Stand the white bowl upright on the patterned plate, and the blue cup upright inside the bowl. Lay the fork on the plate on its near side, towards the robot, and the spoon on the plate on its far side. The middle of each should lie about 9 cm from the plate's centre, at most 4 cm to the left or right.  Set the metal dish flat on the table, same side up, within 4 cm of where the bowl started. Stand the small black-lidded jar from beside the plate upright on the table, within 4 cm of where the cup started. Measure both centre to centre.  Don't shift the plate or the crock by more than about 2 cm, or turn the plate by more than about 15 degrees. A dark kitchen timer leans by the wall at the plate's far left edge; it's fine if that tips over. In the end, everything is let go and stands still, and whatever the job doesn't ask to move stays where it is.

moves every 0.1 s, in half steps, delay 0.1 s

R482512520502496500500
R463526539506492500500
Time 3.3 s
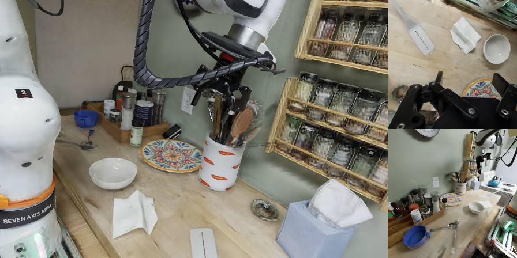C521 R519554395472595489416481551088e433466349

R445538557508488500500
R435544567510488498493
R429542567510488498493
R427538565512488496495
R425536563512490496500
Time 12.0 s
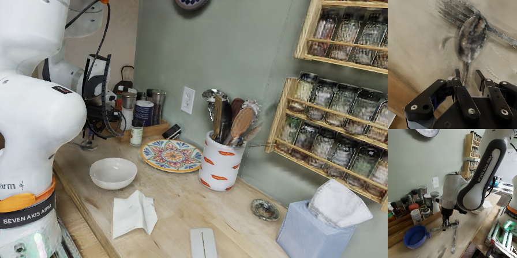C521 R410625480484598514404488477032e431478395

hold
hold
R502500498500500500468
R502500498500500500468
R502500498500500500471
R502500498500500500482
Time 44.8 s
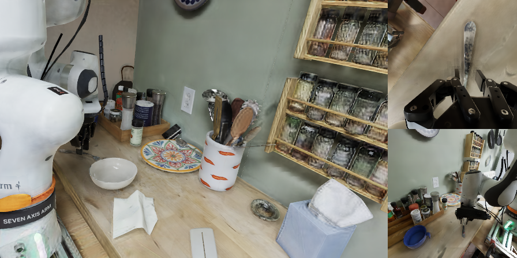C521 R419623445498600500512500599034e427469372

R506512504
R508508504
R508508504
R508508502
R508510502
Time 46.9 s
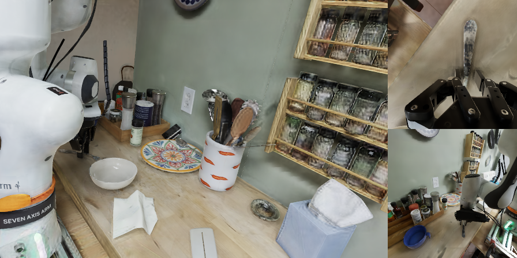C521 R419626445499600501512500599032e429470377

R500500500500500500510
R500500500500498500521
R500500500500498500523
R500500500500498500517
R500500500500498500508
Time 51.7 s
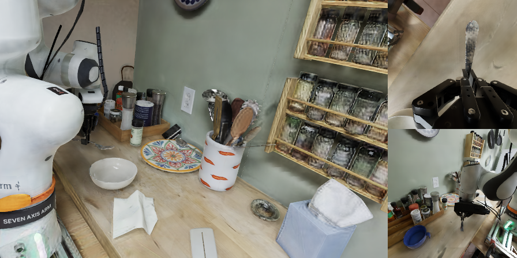C521 R421615448499600501515500599008e425467365

R596474505494526502492
R600472503492526504492
R598472505492526504492
R598474505490526504492
R596478507490526504492
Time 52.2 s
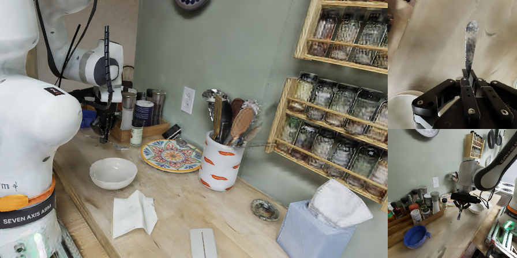C521 R438611449497600500531501595008e428467364

R596480507490526504492
R598486509490526504492
R600492511488528504492
R602498513488526504492
R604508519486526504492
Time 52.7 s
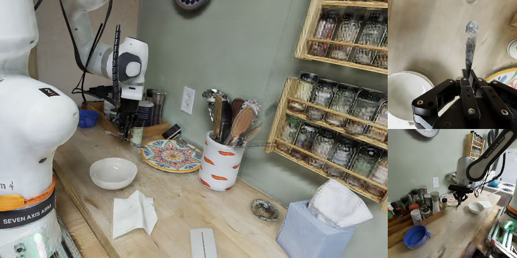C521 R455606450494600498547504588008e431467364

R604516523486528504492
R604522525484528502492
R604528525484528502492
R602532525482528502492
R576530519484520502492
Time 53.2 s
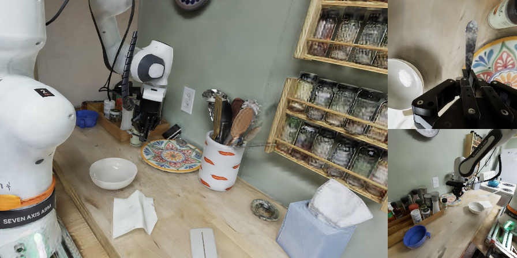C521 R471606454491600497559508581008e437469370

R562542513486518502492
R550550509486516500492
R540548505488514500492
R530550500490510498492
R522548498490506498492
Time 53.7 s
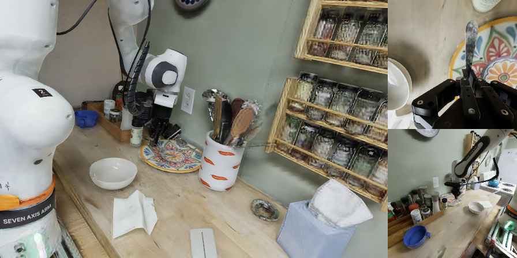C521 R480611456489599494566512574008e444472378

R516544498492506496492
R516540498494504496492
R516538500494504496492
R516536500496504496492
R516536500496504496492
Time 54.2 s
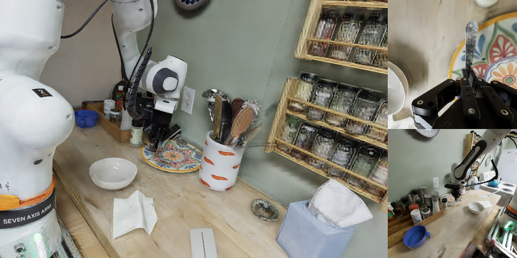C521 R481616456488599492567514573008e446474382

R514536500496504496492
R514532498496504496492
R514526498496504496492
R514522498496504496492
R514518498496504496492
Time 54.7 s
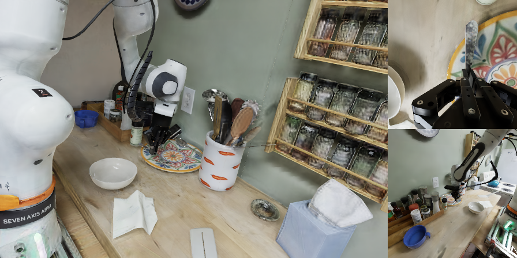C521 R481619456488599492567514573008e447475384

R514518498496504496492
R512516498496502498492
R508512500
R506506504
R502502506
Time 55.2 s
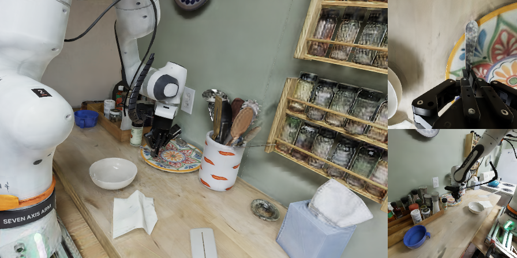C521 R483621455489599490568514572008e448476385

R498498504
R496496502
R498496498
R498496498
R500498496
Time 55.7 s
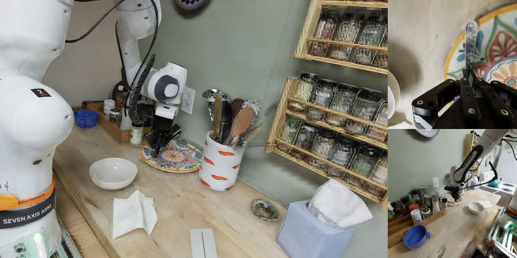C521 R483622456489599490568514572008e449476386

R498498496
R498498496
R498498496
R498498496
R498498496
R498498496
R498498496
R498498496
R498498496
R498498496
R498498498
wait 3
R500496498500500500517
R500496498500500500517
R500498498500500498516
R500498498500500498506
hold
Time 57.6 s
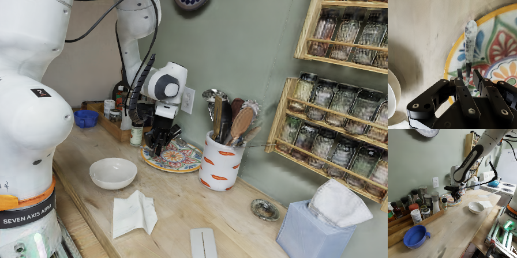C521 R483621456489599490568515572025e449476386

hold
hold
hold
hold
hold
hold
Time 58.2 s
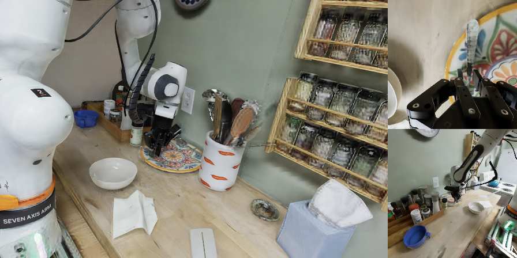C521 R483621455489599490568515572024e449476385

R502458504
R502414506500498500500
R484402492498480498505
R468404478496464498505
R452432465494450498507
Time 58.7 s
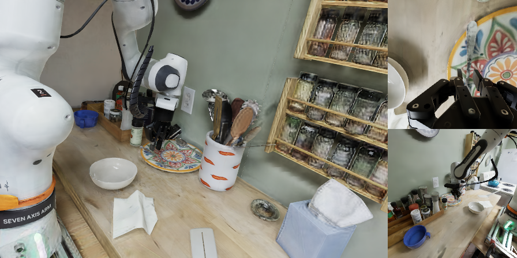C521 R483612455491599489566514574028e445473380

R441460453492442498500
R437480447490440500506
R437486445490438502500
R441486445488438502508
R443482447488438504500
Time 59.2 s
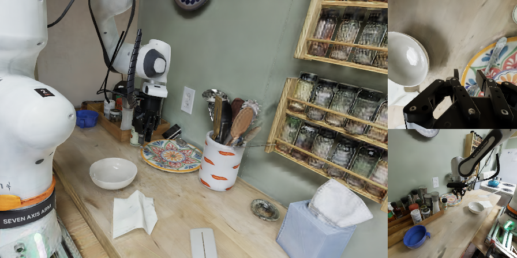C521 R472605447498598481538518591037e437469371

R443480447488440504507
R443480449488440506500
R445482449488440506507
R451484455488444506500
R461486463490454506500
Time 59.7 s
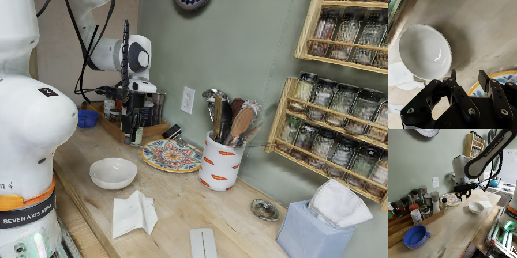C521 R461603438505596474505526596047e431467364

R466488470492462506500
R472490476492466506500
R476492480492470506500
R480492484494474506500
R482492488494476506500
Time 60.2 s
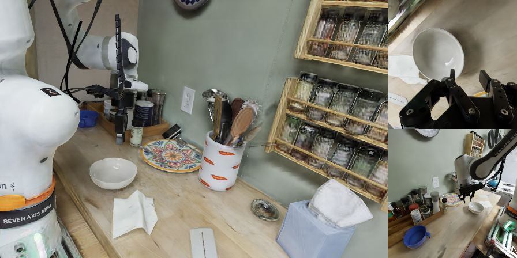C521 R456602432509595470486531594049e428466359

R482492490494478506500
R486492494496482504500
R486492494496482504500
R486492494496482506500
R490494496496484506500
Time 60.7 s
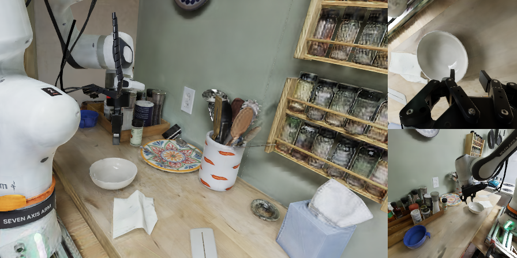C521 R453602430511594468478533592049e427466358

R492494498498488504500
R494494502498490504500
R496494502498492504500
R496494504498492504500
R496494504498492504500
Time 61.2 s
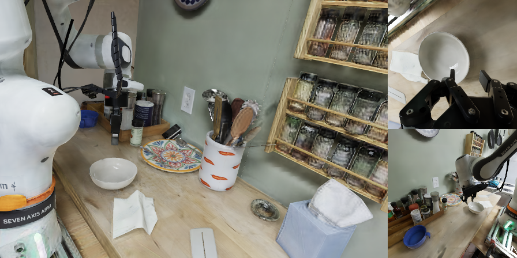C521 R453601429511594468475534591049e426466357

R496494504500494504500
R498494506
R498496506
R498498504
R498500504
